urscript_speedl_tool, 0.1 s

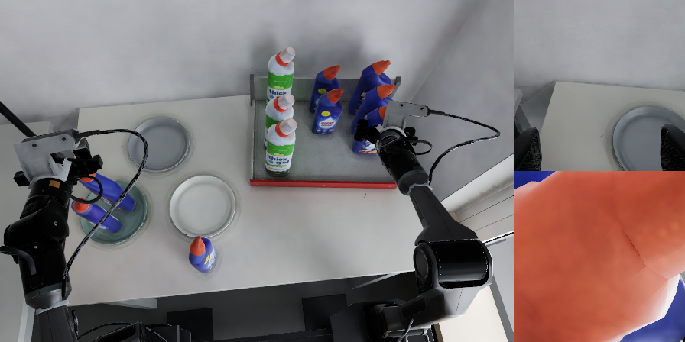R 320 829 463, 13 74 65, 98 0 -19, 93. L -365 628 310, -21 47 86, 97 0 23, 65. Camera 974, 0 92 39, 100 0 0

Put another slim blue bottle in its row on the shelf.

speedl(in_tool([0.004, -0.003, -0.010, 0.00, 0.00, 0.00]), a=5) # right
rq_move(0) # right
speedl(in_tool([0.000, 0.000, 0.000, 0.00, 0.00, 0.00]), a=5) # left
rq_move(74) # left
